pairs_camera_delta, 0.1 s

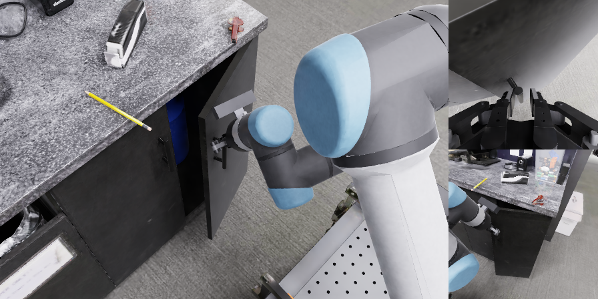R 11 -25 1116, -27 7 96, 86 -43 27, 22. Camera 798, 0 -53 -85

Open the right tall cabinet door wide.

position x=+16 y=-1 z=-5 rotation rx=+0.4 ry=-1.6 rz=-2.8 grip=+1
